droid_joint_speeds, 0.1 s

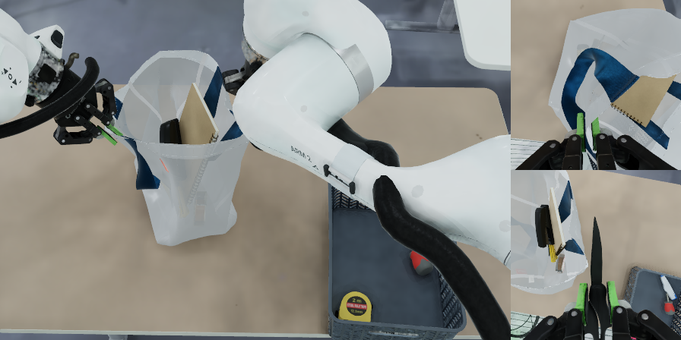R joints 16 -2 24 -96 -10 112 29, 509 -39 367, 38 7 -92, 23 -97 2, 21. L joints -4 -8 -4 -120 -29 120 -39, 535 230 228, 9 -43 -90, 66 -65 38, 7. Camera -97 -26 1045, 56 0 -83, 0 -100 0

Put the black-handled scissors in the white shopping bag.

[0.13, 0.42, 0.12, 0.49, -0.29, 0.01, 0.13, 1.00, 0.00, 0.00, 0.00, 0.00, 0.00, 0.00, 0.00, 1.00]
